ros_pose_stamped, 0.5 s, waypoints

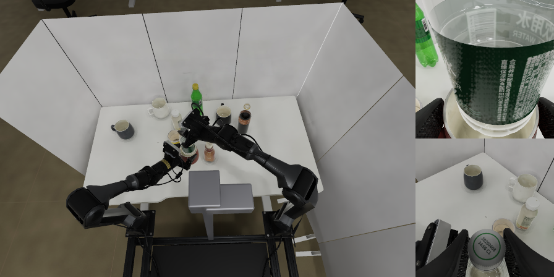R 281 90 363, 46 71 -54, 84 -55 0, 31. L 273 95 193, 70 -56 -44, -63 -78 0, 83. Camera -171 -25 1091, 49 3 -87, 1 -100 -3
right_pose: {position: {x: 0.2806, y: 0.0904, z: 0.3631}, orientation: {x: -0.772, y: -0.418, z: -0.421, w: 0.230}}
right_gripper: {position: 0.0308}
left_pose: {position: {x: 0.2731, y: 0.0950, z: 0.1931}, orientation: {x: 0.799, y: -0.282, z: 0.500, w: 0.176}}
left_gripper: {position: 0.0825}

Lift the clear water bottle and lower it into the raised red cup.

right_pose: {position: {x: 0.2807, y: 0.0906, z: 0.3142}, orientation: {x: -0.770, y: -0.414, z: -0.427, w: 0.232}}
right_gripper: {position: 0.0005}
left_pose: {position: {x: 0.2730, y: 0.0950, z: 0.1931}, orientation: {x: 0.799, y: -0.282, z: 0.501, w: 0.176}}
left_gripper: {position: 0.0418}
